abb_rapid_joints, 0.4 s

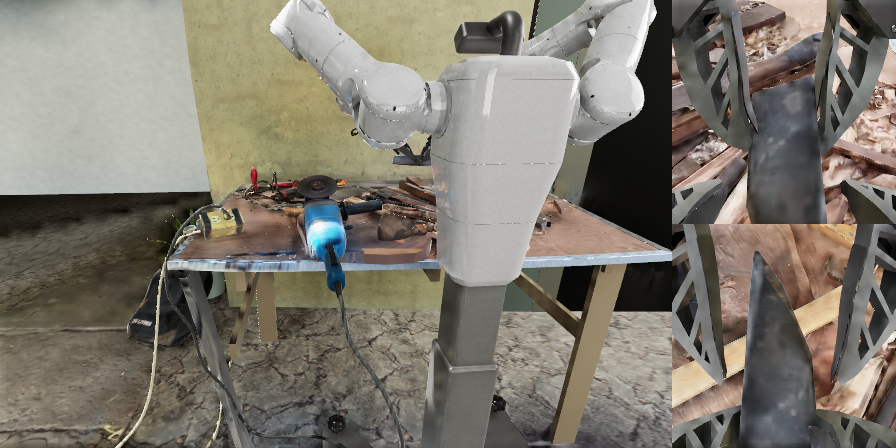R joints -124 59 121 -115 102 11 24, 393 -3 223, 18 59 -78, 98 -19 8, 32. L joints 132 55 -120 -98 -83 -8 -50, 400 34 223, -7 -70 -71, -98 19 -9, 53. Camera -701 355 402, 94 -7 -33, -8 -100 0
T_ROB_R: MoveAbsJ [-123.5,59.1,121.3,-115.5,102.3,11.3,23.7], vmax, fine, tool0;
T_ROB_R: g_MoveTo 32.1;
T_ROB_L: MoveAbsJ [132.5,55.3,-120.2,-98.4,-83.2,-7.9,-50.5], vmax, fine, tool0;
T_ROB_L: g_MoveTo 52.6;

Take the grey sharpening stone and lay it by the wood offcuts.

T_ROB_R: MoveAbsJ [-123.4,59.7,121.9,-115.1,102.9,11.8,23.7], vmax, fine, tool0;
T_ROB_R: g_MoveTo 0.0;
T_ROB_L: g_MoveTo 53.2;
